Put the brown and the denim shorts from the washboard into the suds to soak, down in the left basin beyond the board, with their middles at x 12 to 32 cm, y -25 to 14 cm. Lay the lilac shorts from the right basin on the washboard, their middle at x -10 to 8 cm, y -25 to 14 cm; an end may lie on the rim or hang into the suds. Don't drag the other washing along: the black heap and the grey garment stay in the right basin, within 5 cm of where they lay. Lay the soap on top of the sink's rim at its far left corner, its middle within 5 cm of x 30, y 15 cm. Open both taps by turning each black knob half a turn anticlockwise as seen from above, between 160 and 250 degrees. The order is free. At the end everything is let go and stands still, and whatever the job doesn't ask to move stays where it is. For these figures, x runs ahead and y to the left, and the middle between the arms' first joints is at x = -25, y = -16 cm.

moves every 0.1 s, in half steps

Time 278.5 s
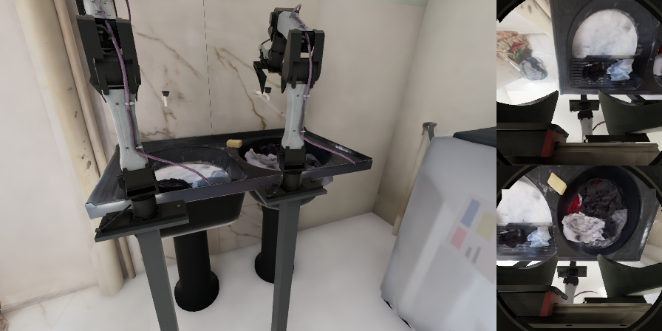C524 R524519492482588544593500537087 L395522443487590542594498533087

R484514490496500499500 L506514499498500500500
R465528482494500499500 L513528499496500499500
R436546467491500496500 L521546499494500499500
R419550457493504496500 L533552497494500499500
R413556450493508494500 L540562495494498499500
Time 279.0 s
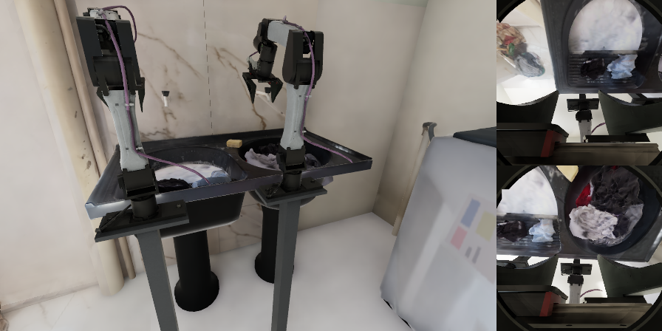C524 R512529486483593534591501542087 L398533443491593536595497532087

R413558450493512494500 L542570495492498500500
R413562450491514494500 L542576495492496500500
R412562453491514496500 L542576495492496500500
R410566455491514496500 L541576493490496498500
R405574456489514495500 L540574495490496498500
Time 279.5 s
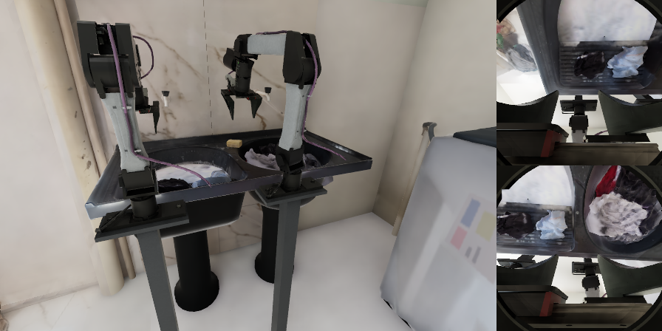C524 R492544474487596525591501542087 L408552442494596526595497532087

R405580456487514493500 L540576497492496498500
R407580457487514493500 L541576499492496498500
R413588460489514495500 L540578497490496498500
R419594461489512495500 L539580499488496497500
R430604464489510495500 L537582498486496497500
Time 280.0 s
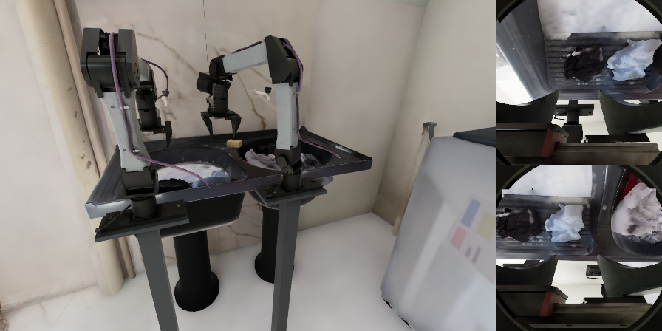C524 R473563465493599515592500540087 L416570441497598519595497532087

R438610466489508495500 L537582498486496497500
R453598471491508496500 L529568498488496499500
R465582476492506498500 L525554497490496500500
R477546485496504501500 L512530501496496501500
R486520489 L506514501
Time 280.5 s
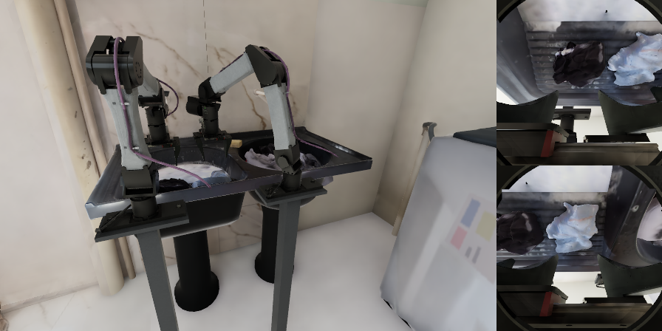C524 R466580461496599511593499537087 L422582440499599511594498534087

R491504494 L501504504
R491502496 L501502504
R491502496
R491502496
R493502496
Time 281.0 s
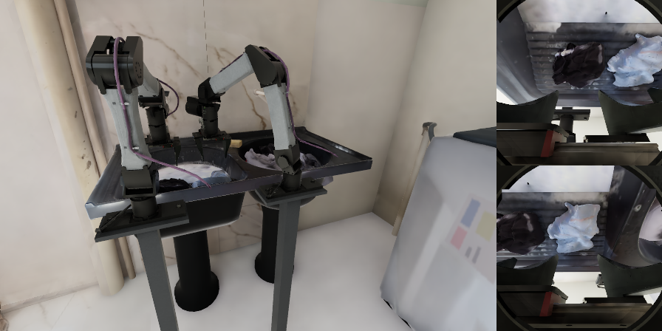C524 R465580461496599511593500537087 L422582441498599512594498535087

R497502497
hold
hold
hold
R498522500500500498475 L502518500
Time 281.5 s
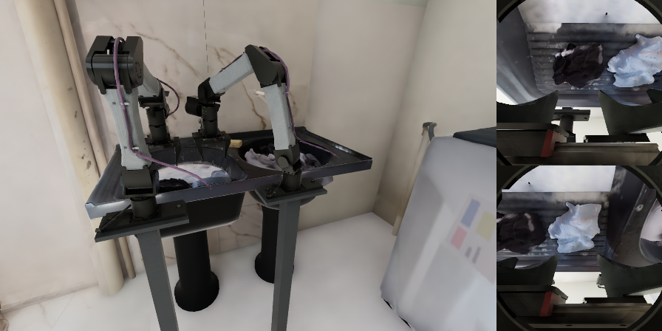C524 R465580461495599511593501537082 L422582441497599512594498534087

R498542498500500498475 L504536501
R501560496498500498486 L507554495
R505566497 L507562495
R504562499 L505560495
R507558497 L503554495
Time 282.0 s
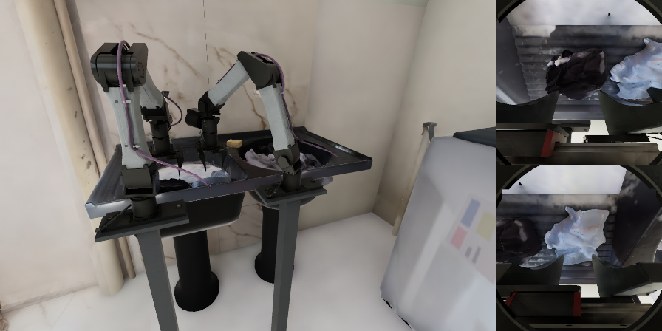C524 R464593460495599511593501537062 L423594442497599513594498534087

R505556497 L502552492
R504556499 L501552494
R504554499 L501548494
R507550497 L502550492
R508540500 L500546490494500499500
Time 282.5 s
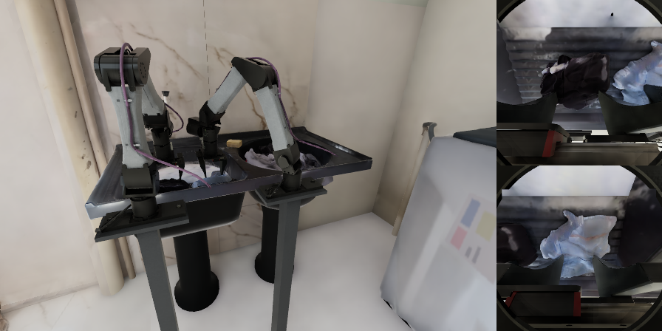C524 R463600460493599511593502537062 L423600442497599515594497533086

R509538498 L501542488492498498500
R511536498497500493460 L501538488492498498460
R513536497497502493460 L501538488492496500460
R506536493495500497460 L489540483488496506460
R510534492495500495471 L488528481489496504460
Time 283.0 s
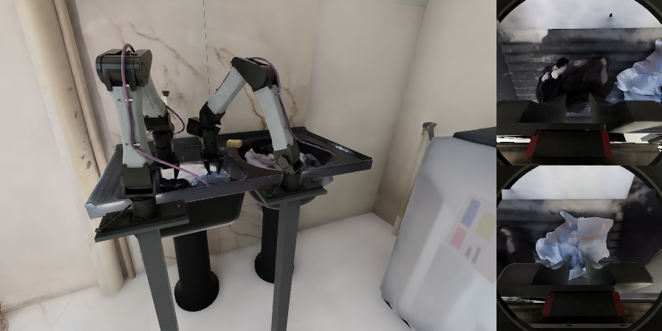C524 R463601461494599513593501537029 L423602443496599515594499533036

R510534492495500495471 L494520480492496500460
R510534492495502495471 L505518485493498494472
R510532492495500495490 L505518485493498494472
R510532492495500495490 L505518487493498494472
R509508496495500495490 L505496489495498495490
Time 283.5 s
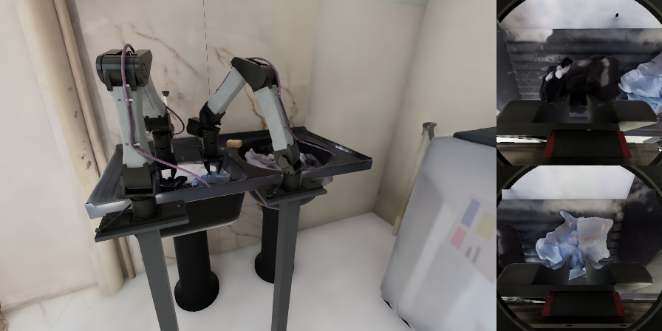C524 R463601461494599513593501537029 L422602442495599514594500534029

R509484498497500495490 L504474493495498495490
R505440505 L500432498
R499398512502500498490 L500394508501498496490
R492378519505500505490 L498384516509500498490
R479370528511500513490 L497388532516500500478
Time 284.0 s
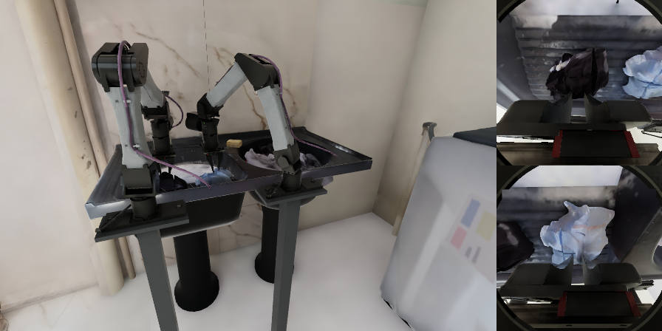C524 R466592459501600508593496536016 L422591439496600506594502534023

R474400533513500515483 L495414540519500498478
R475428527513498515486 L495438540521500499478
R480448524511498513486 L497456532517500498490
R485452521510498512486 L498462526515500497490
R485452523510500512490 L498462526515500497490
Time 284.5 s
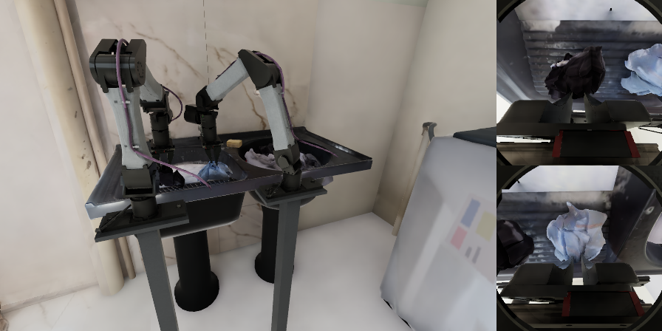C524 R465587460499600510593497536015 L422586441496600508594501534023

R485452521510500512490 L498462526515500497490
R485456519510498510490 L497466524515500499490
R490470516506498508490 L498476518510500500490
R497488512 L499490506
R505500505
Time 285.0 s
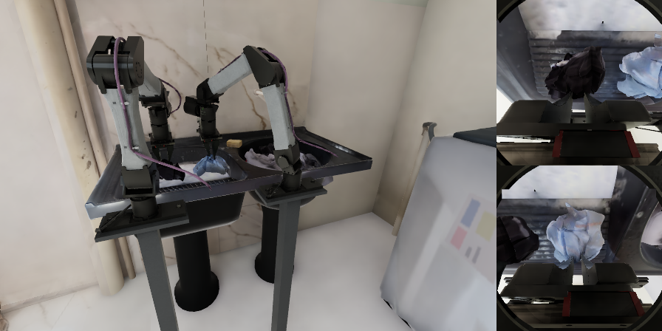C524 R463580463494599513593501537014 L422582444496599515594499535023

R504504501
hold
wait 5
R485506519506500501490 L485504521504502501490
R471508539510500502490 L472508543510502502490
R444514574519500506490 L451514581517502506490
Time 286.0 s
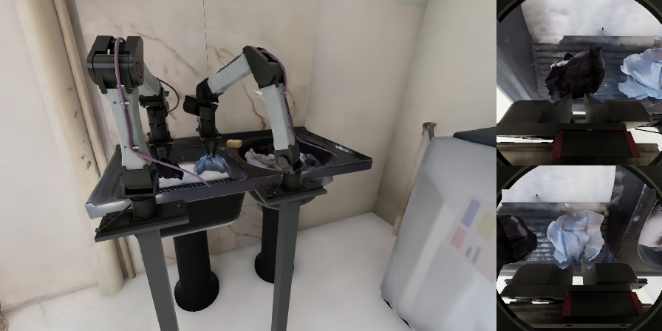C524 R460580466492598517593501537014 L419581448495598519594498535023

R429522599525500508490 L437522605521502509490
R423530612527500506490 L429530613520502511490
R427534615530500505490 L427532613522504511490
R432552610528500504490 L432548610520504511490
R440568603526500504490 L438564603519504508490
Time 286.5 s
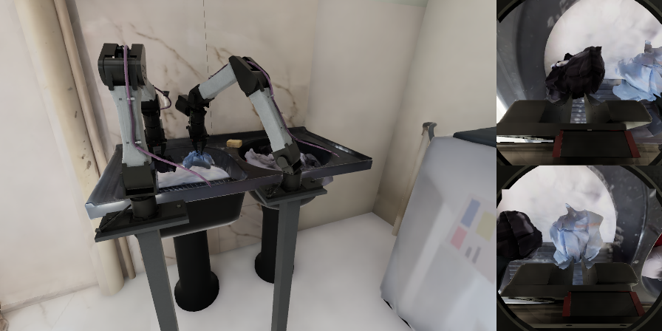C524 R443585487483592535593503537014 L404587472488592538594498535023

R462592579518500500490 L458588579513504507490
R478606561513500497490 L475606558507504504490
R496616536508500494490 L493618531
R507624522504500493490 L506630512
R521632509500500492490 L514638491490502498490
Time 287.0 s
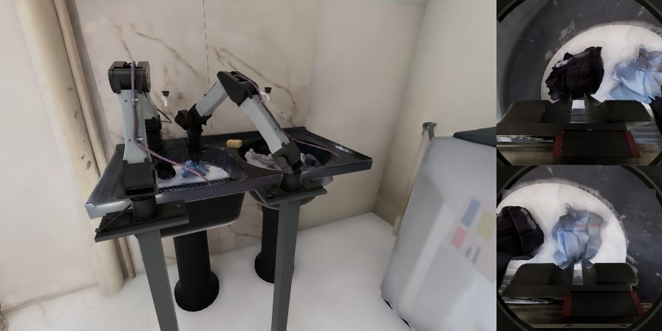C524 R436603499479588543593503538014 L398605486485587547594498534023

R533644497496500489490 L523646479488502497490
R538650494494500488490 L525650473486500497490
R539648492494500488490 L529648472487500495490
R535628491494500490540 L531630472489500495540
R535612491494502490540 L530612474491500496540
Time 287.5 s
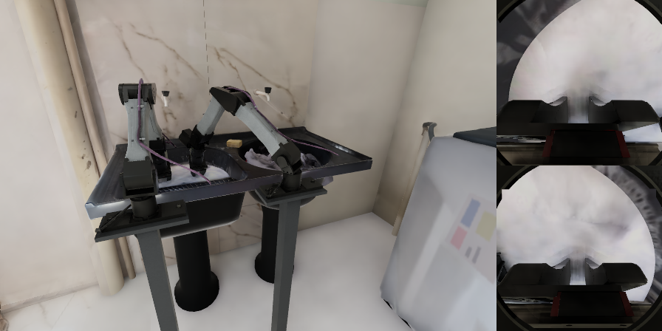C524 R436623500478588543592505539023 L399627487486588546594498533030

R545590492495504487540 L527576473491498496539
R542572485493502486518 L522560466486498497510
R533554483494500488512 L520546468488498497505
R527548481494500490500 L519540471490498498500
R527548481494500490500 L517540471490498498500
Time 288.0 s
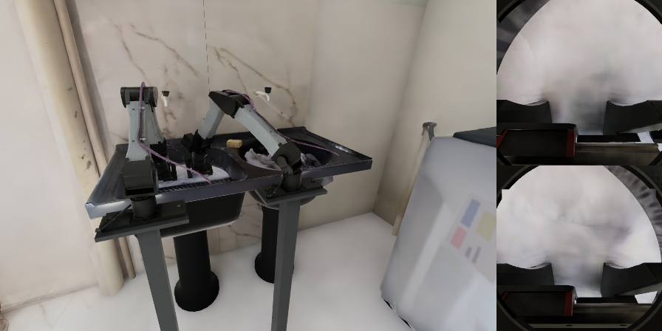C524 R439628501480588543593502537069 L400632487486588546595498532070

R527548479494500490500 L517540471490498498500
R527544481494500490500 L515536471490498498500
R522530484495500493500 L510526476492498498500
R510514492 L504516480494498499500
R503502497 L504510484
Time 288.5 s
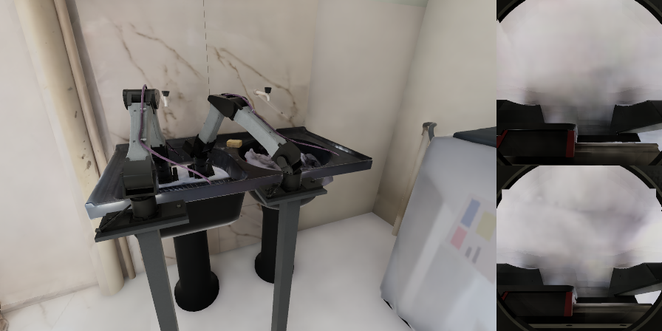C524 R442634499484590541593500537069 L402636484487589543594498533070

L503508488
L501504494
hold
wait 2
R505466495498500500500 L504470493
R513434489496502499500 L505440485502502500500
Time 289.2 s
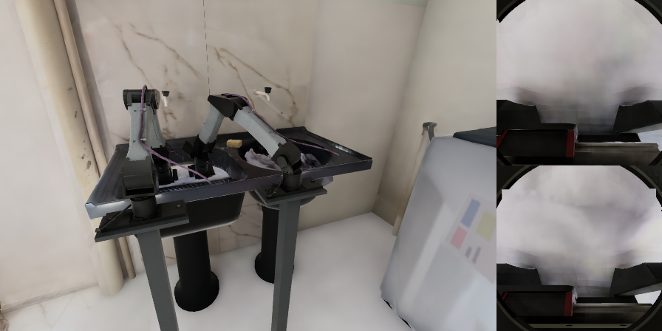C524 R444635497487591539593498537069 L403637480488591539594498533070

R518388486494502501500 L508400483504504501500
R501342494498504508500 L503360503514506503500
R492320500499506512500 L501342513518506504500
R497324495499506514500 L505348505516508504500
R507338489495506511500 L511358496514510503500
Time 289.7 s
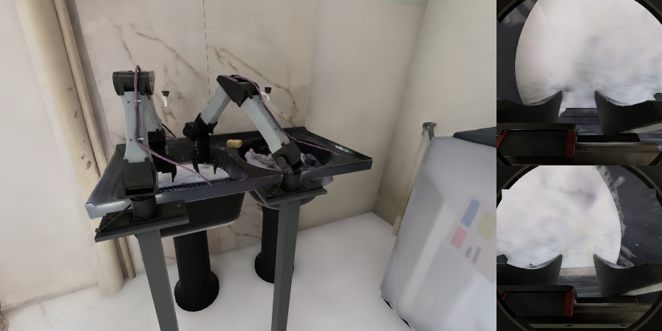C524 R451610492492593535593494537069 L405615475488591540594498533070

R509342486493508511500 L516364493514512503500
R521346488493508513500 L534368504518518504500
R523344497496510516500 L549372511520522504500
R544352504496512518500 L580388526523532505518
R558364505496512518500 L600402539526538504518
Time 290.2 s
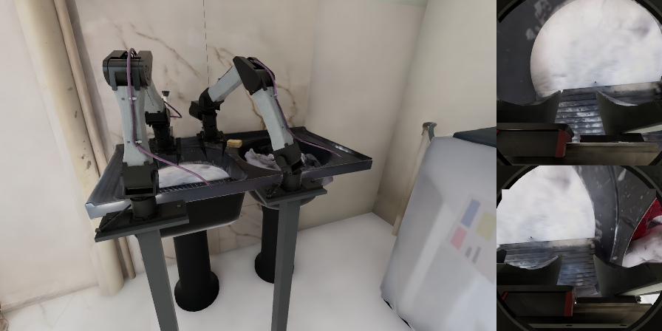C524 R463587489497596527595494532069 L415594476491587548598498521082

R581392504495510515500 L617424553528540504510
R601418498492508510500 L621438562530542503500
R617446492488504506500 L620442578533538501500
R621460492487502505500 L617442588531536501500
R621464492488502506500 L612446603529532498500
